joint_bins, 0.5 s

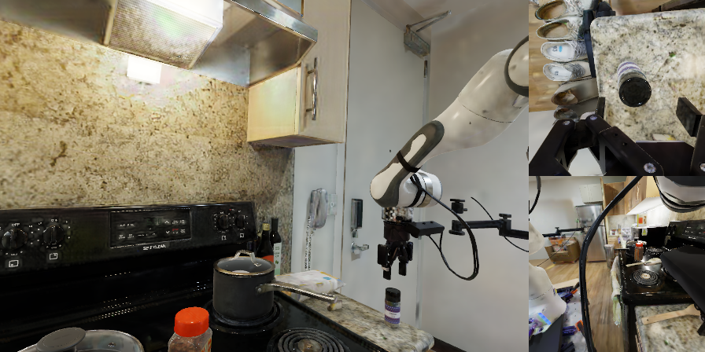R joints -17 9 -33 -126 7 134 -22, 357 -414 154, 0 0 -100, 52 85 0, 75. Camera 342 505 439, 46 -89 1, -89 -46 4

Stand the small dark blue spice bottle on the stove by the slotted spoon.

126 153 131 126 152 150 112 219
